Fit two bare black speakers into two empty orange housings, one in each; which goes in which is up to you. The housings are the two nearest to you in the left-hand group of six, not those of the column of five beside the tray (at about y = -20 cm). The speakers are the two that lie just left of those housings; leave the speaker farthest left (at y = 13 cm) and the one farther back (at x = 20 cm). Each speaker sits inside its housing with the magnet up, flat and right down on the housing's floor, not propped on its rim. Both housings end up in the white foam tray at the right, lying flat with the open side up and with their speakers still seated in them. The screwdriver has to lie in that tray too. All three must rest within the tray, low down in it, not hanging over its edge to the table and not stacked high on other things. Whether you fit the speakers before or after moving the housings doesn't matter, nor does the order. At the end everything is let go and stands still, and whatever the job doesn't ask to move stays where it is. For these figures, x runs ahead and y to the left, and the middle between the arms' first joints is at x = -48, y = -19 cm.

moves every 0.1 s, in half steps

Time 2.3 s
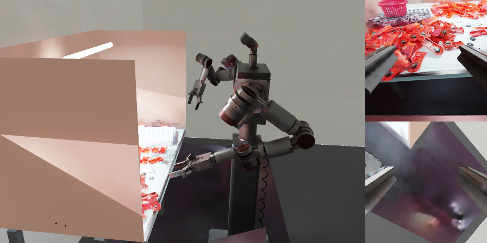C520 R518679811469595504450480584082e564635851 L487681578409539515518504598082e629631556

L491502509500504500500
L483506522500508500500
L462508546500516498500
L444512564502524498500e371532334
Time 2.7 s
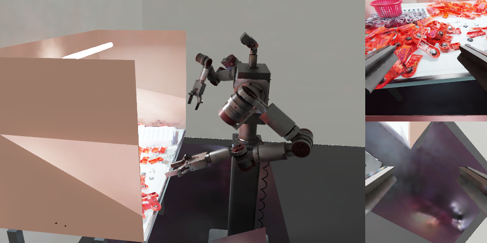C520 R518679811469595504449480584082e564635851 L481682583410539521524503597082e617634541

L432514582500532498500
L421514591497534496500
L422512595495536493500
L426510599492536489500
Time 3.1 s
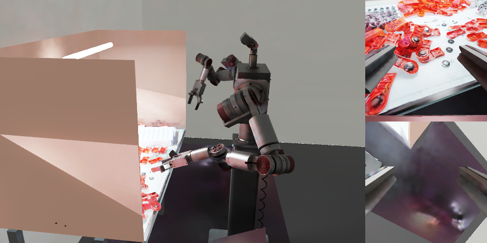C520 R518679811469595504449480584082e564635851 L467687602421545541546500589082e577639517

L436506597488532483500
L444500594483530480500
L455492587478528475500
L463486586476524473500
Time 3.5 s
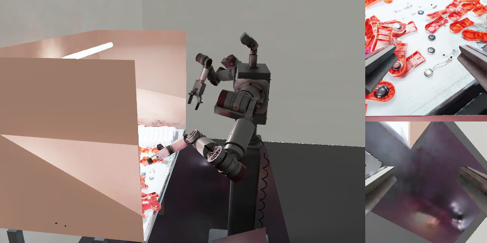C520 R518679811469595504450480584082e564635851 L459691621441565548565501576082e534632519

L467484587474522471500e334480599
L473480597474522469500e343482626
L480478593476520473500
L485482583479518479500
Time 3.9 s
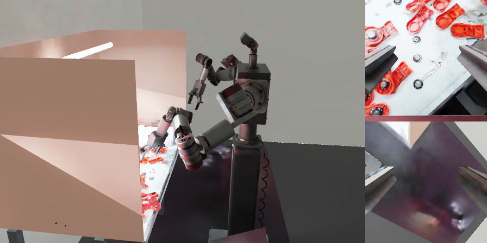C520 R518679811469595504450480584082e564635851 L455691636465585539576501566082e506627540

L492486558486512486500
L495488539493506491500
L500498518496504497500
L501498508
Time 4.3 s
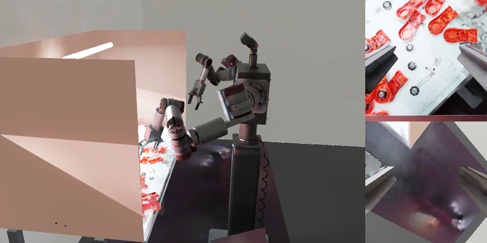C520 R518679811469595504450480584082e564635851 L453689643471589536578500562082e498624552

hold
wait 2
L499508496497502496500
L497512490493502495500
L493522481487504490460
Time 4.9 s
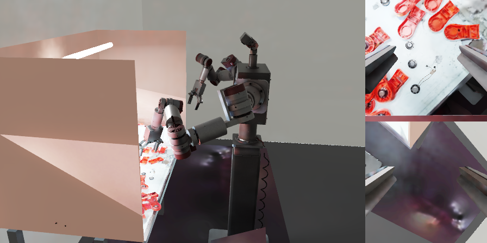C520 R518679811469595504450480584082e564635851 L453692641475591533580500561077e497623554

L491530475480506485460
L488538469473506479460
L487544465469510476479
L490546473473508479494
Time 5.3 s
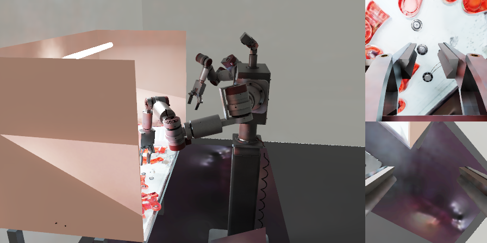C520 R518679811469595504450480584082e564635851 L451700634489598516583500556032e492619565

L491544481480504485500
L497536492489502491500
L500526502
L502516500
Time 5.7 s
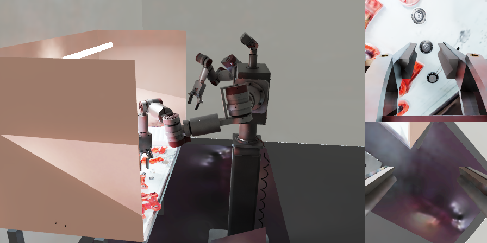C520 R518679811469595504450480584082e564635851 L450708632496600507584499554032e491619575

L502506500
hold
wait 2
L500508498
L500516498
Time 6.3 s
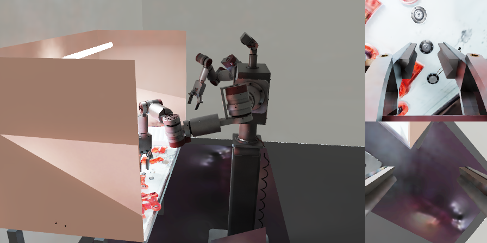C520 R518679811469595504450480584082e564635851 L450709631496600507584499554032e491619575

L500522498
L500524498
L500522498
L502518500
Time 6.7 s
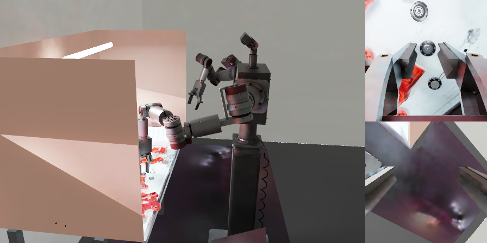C520 R518679811469595504450480584082e564635851 L450714631496600507584499554032e492622576

L502510500498502500478
L500504500498502500478
L502498500500500500487
L502496500500500500492
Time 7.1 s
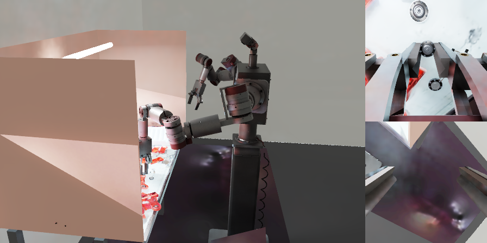C520 R518679811469595504450480584082e564635851 L450714631496600506585500553019e492622576

L500498498500500500492
L500500500500500500492
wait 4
L500490500
L500480500
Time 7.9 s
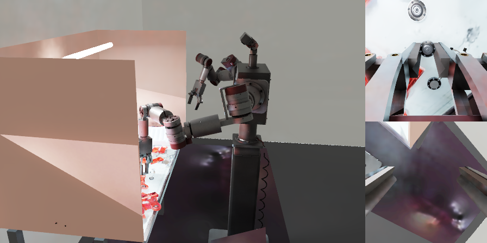C520 R518679811469595504450480584082e564635851 L450713631496600506585500553019e492621576

L500464512502496500490
L499450522502492500490
L496464549502484502490
L496482573503478504490
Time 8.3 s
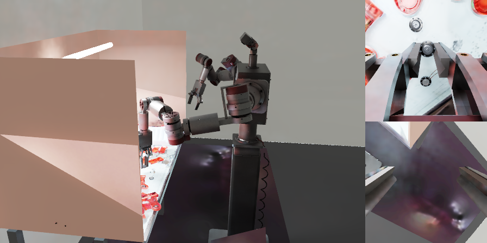C520 R518679811469595504450480584082e564635851 L450706638495600507579499562019e491618581

L498490591503474504490
L498492603504470503490
L500496591504476503490e518504586
L502500572503482504490e522506576
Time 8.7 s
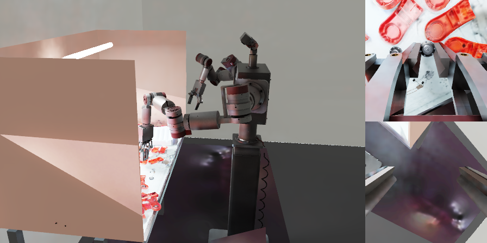C520 R518679811469595504450480584082e564635851 L448704656491599508564500577019e493617597

L504512544500490502490
L505518522
L501510508
hold
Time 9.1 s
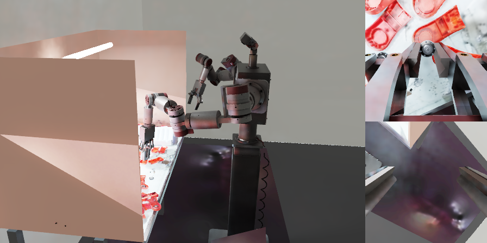C520 R518679811469595504450480584082e564635851 L449706661490599508562500579019e496618603

hold
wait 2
L494504503
L488508504
L487512508500498500490
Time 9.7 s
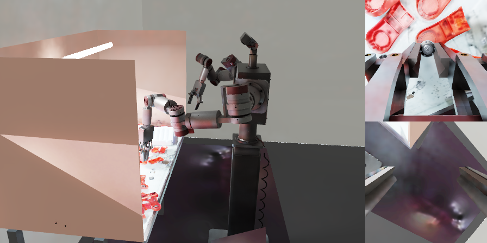C520 R518679811469595504450480584082e564635851 L448708660490599507562500579019e496618605

L485516510
L491514509
L499512508
L501506504500500500514
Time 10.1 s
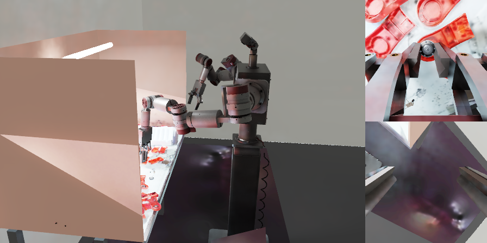C520 R518679811469595504450480584082e564635851 L445711662490599507561500579019e499618610

L502502502500500500512
L502500500500500500509
hold
hold
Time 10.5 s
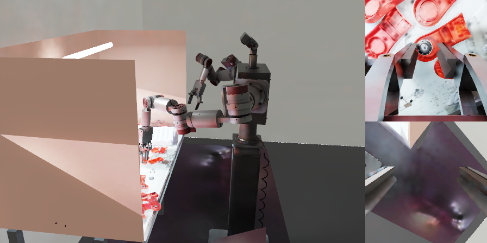C520 R518679811469595504450480584082e564635851 L446711663490599508562500579029e499618610

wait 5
L500490500
L500478500
L493468481
L489462461500500498500
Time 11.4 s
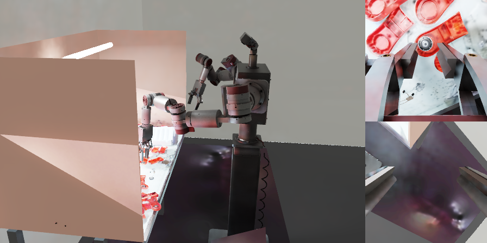C520 R518679811469595504450480584082e564635851 L446706660491599507562500579029e497617607

L478476426497500496500
L473488407497498496500
L478504414497498496500
L482514430497498496500
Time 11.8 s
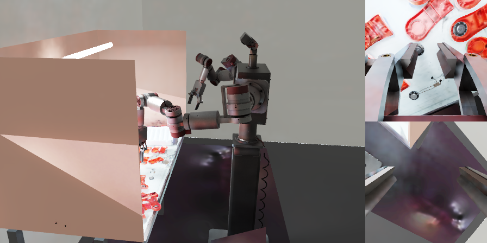C520 R518679811469595504450480584082e564635851 L441704643493600506561500579029e493617595

L491520461e500516488
L496522486e504518503
L502516498
L502506500
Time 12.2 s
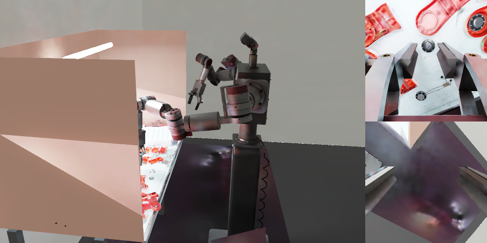C520 R518679811469595504450480584082e564635851 L440708639494600505561500580029e493619593

hold
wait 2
L500508502
L500516502
L502522502
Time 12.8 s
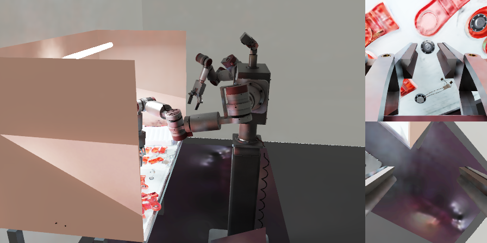C520 R518679811469595504450480584082e564635851 L440710640494600505561499580029e493620594

L502524502
L502522502
L502518502e506508515
L502510500498500498480
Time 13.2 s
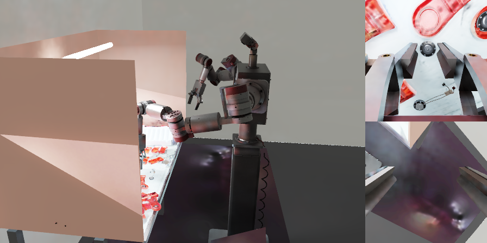C520 R518679811469595504450480584082e564635851 L440714640494600505561500580026e494622595

L500502500498502500480
L501498504500500500488
L500500500500500500492
L500500500500500500491
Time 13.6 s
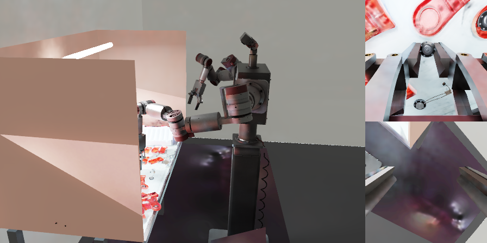C520 R518679811469595504450480584082e564635851 L441714640495600504561500580019e494622596

L498502498500500500491
hold
hold
hold
L500490502
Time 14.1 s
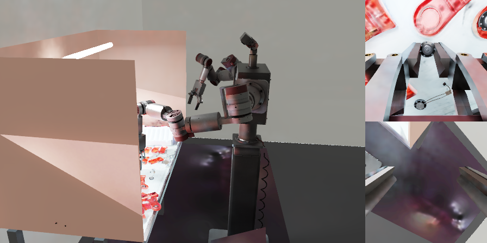C520 R518679811469595504450480584082e564635851 L440714639495600504560500580019e494622596

L500478502
L507462507500506500490
L512450515500512500490
L527464535500524500490
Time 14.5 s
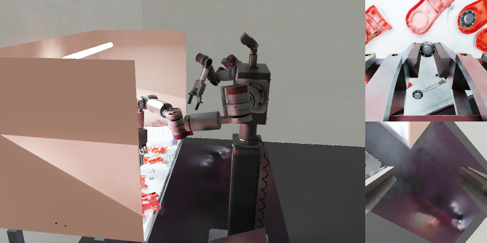C520 R518679811469595504450480584082e564635851 L443707642495600504564500577019e493619596

L543482553500536502490
L557492567500544502490
L566494574500550500490
L557498563500542498490
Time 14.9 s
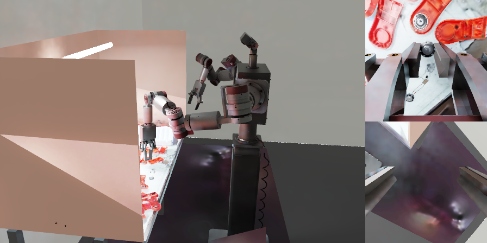C520 R518679811469595504450480584082e564635851 L455704656496600506587500549019e495620599

L545502552500532500490
L526510531500518500490e511518519
L512518513500508500490e510520511
L507512505
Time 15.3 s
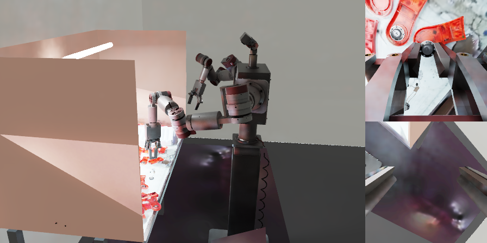C520 R518679811469595504450480584082e564635851 L460706662497600506592500538019e496622603

L502504500
hold
hold
L497506504
L493510511
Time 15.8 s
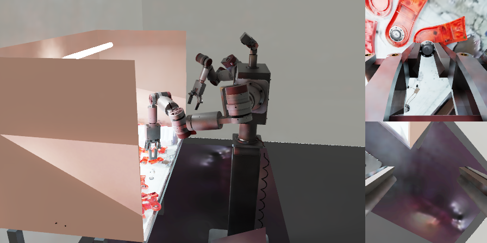C520 R518679811469595504450480584082e564635851 L459707662497600506593500538019e497622604

L494514515
L494518519
L498516512
L501510506
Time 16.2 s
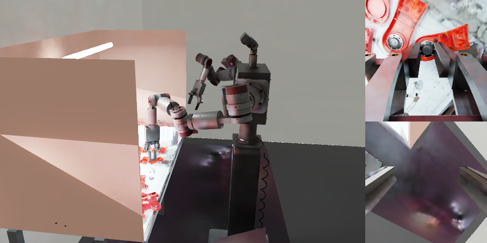C520 R518679811469595504450480584082e564635851 L458710665497600506593500538019e499622609

L500506500502500500514
L500502500502500500512
L500502498500498498508
L500500500
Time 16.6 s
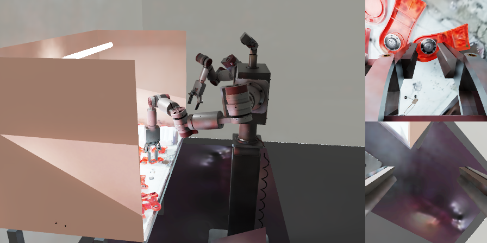C520 R518679811469595504450480584082e564635851 L458711665498600507592499538029e499622609

hold
hold
hold
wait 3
R498500486 L500490500
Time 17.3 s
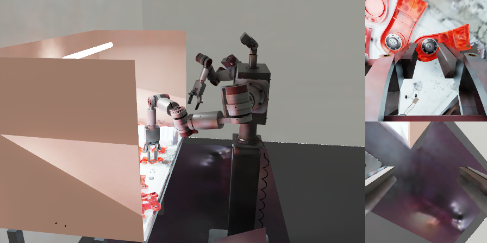C520 R518679811469595504450480584082e562635850 L458711665498600507592499538029e499622608

R498502472498502502500 L500480500
R495504436495506505500e443508465 L495466491504504503500
R494506410492508503500e413510441 L489458481511506505500
R487502389493504507500 L477462453523510509513
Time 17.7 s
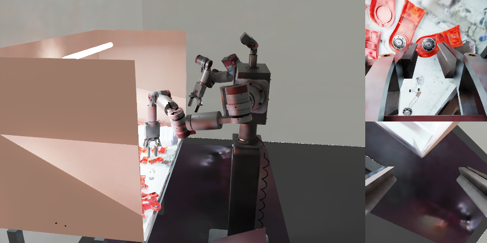C520 R518681797467595503457482589082e550638841 L458703664495599514594499533031e496622598

R487504373491506509500 L471472431534512512513
R486506365491504507500 L466482416536514511508
R482506369493502507500 L466484412538514511500
R472508371491500509469 L468486411540512509500
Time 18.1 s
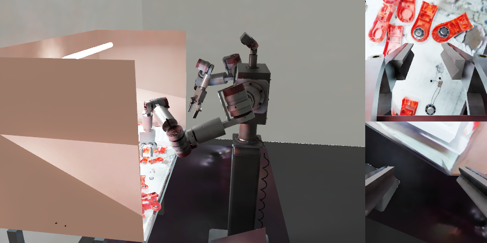C520 R515682774463593500463485592082e532639820 L452697652491592539598500522041e496630567

R471512371491498509469 L468486411539512507500e556538377
R463512376491496509479 L473488423533508504500e549530415
R455514379491492511500 L481492436530506500500
R448514384491490511500 L486496457520506499500
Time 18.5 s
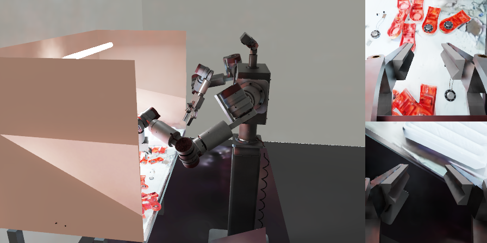C520 R506686745456589492461489592051e527641802 L446694635492577564599501511041e506636546

R442516387491488509500e509526448 L493498475512500498500
R441516389489490510500e517536447 L497496490506500499500
R445520390489492508500 L499502496
R445520390491488507500
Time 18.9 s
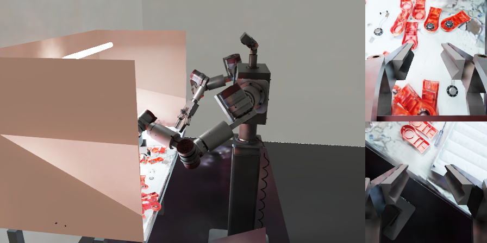C520 R493689721451585482454493589051e529645791 L445693634493574567599500511041e507637544

R443518391491488509500e519526449
R441516391489490510500e526532442
R449522388489490508500
R447520388489488508500
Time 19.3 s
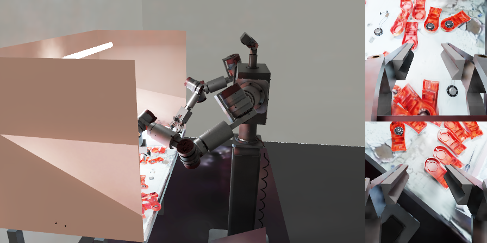C520 R480693698447580471447496585051e532649781 L445693634493574567599500511041e507637544

R445516388489488508500e524512438
R443518391489488508500e529514432
R449526388489488506500
R457536405491490505500
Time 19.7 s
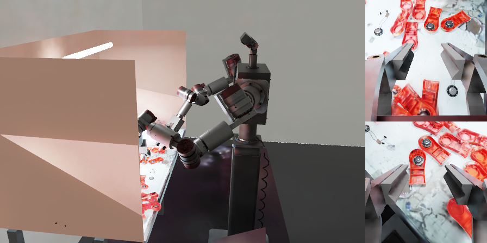C520 R467698676446574461440499580051e536650769 L445693634493574567599500511041e507637544

R465540422493492505500
R482538458496496503500e525510464
R498530484e528518480
R505522495
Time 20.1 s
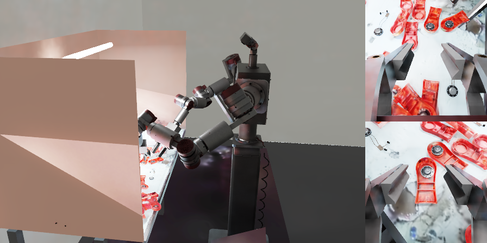C520 R463705668445572457438499578051e540651762 L445693634493574567599500511041e507637544

R502508500
hold
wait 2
R500508500
R500518500
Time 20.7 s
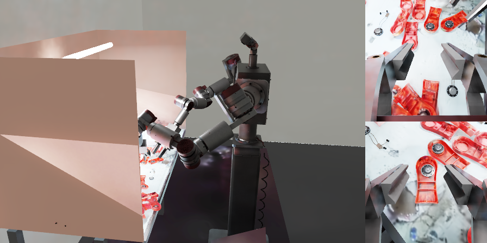C520 R463706668445572457438500578051e540651762 L445693634493574567599500511041e507637544

R500524500
R500528500
R500524500e517512494
R502518500e517512494
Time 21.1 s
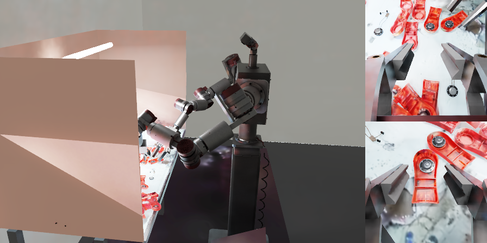C520 R463711668445572457438499578051e542653762 L445693634493574567599500511041e507637544

R504512499500502500473
R502504500500500500473
R500500500500500500484
R500500500500500500491
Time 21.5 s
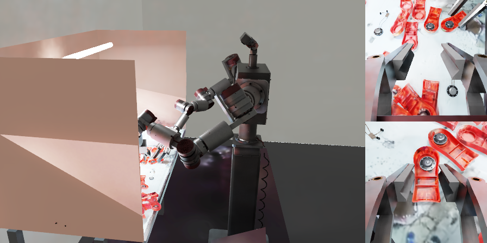C520 R463712667445572457438499578035e543653761 L445693634493574567599500511041e507637544

R500500500500500500491
R500500502500500500491
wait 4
R500492500
R500484500
R500468512500504500490
R499454522500508500490
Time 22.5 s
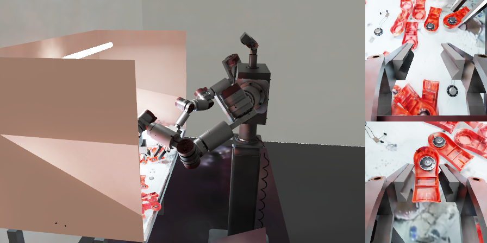C520 R464708669445572458439500580035e543654762 L445693634493574567599500511041e507637544

R501456552500516500490
R502464578500522502490
R503478598500526502490e521532534
R506484604500530500490e524530531
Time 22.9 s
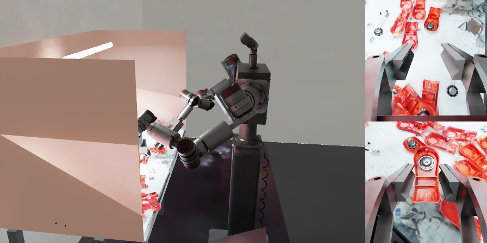C520 R464700682438571466451500587035e544657768 L445693634493574567599500511041e507637544

R508488606502532498490
R506486606502530500490
R506488606500528500490
R506492606502526500490
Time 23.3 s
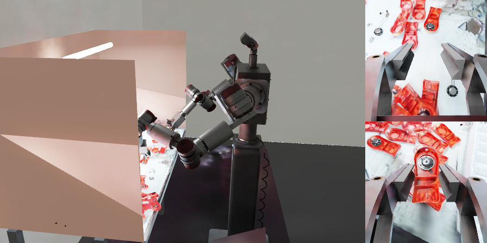C520 R466697704433572481473500596035e548662774 L445693634493574567599500511041e507637544

R506496606502526500490
R506500608500524500490
R509506610500522500490
R509508610502522500490
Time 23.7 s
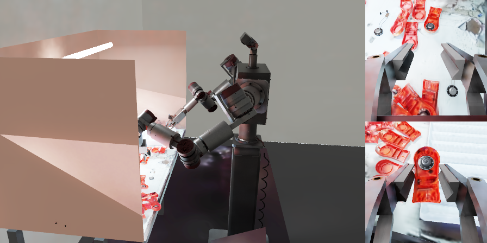C520 R467696730430572495492500600035e551666784 L445693634493574567599500511041e507637544

R507508610502522500490
R506506608500522500490
R507506600500520500490
R507506594502518500490e509502549
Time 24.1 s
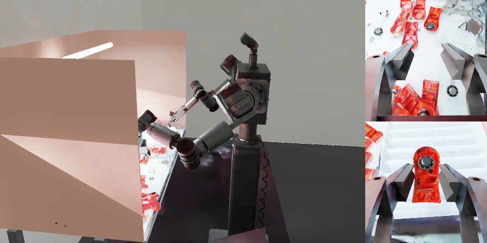C520 R468697751430572505508500600035e555668793 L445693634493574567599500511041e507637544

R506504578502514500490e506500542
R503502564502512500490
R504504542500508500490
R501502526500504500490
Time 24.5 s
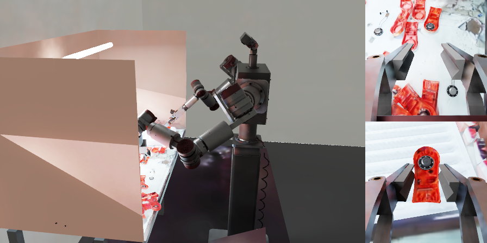C520 R469698762431572511515499599035e556668799 L445693634493574567599500511041e507637544

R502500514
R501500504
hold
hold
R498510500
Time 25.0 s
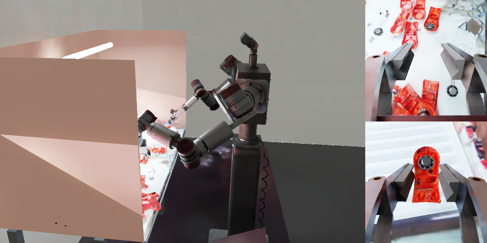C520 R469698763431572511516500599035e557668800 L445693634493574567599500511041e507637544

R494520501
R496526501
R496530501
R498526500
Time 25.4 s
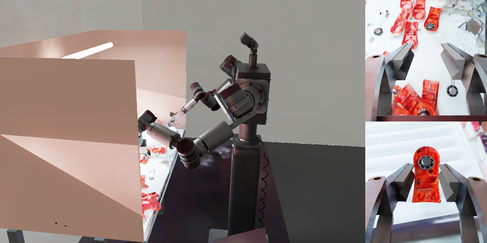C520 R468703763431572511516500599035e559669801 L445693634493574567599500511041e507637544

R500518502
R500508502500502500514
R500502500500502500510
R500502498500500500507
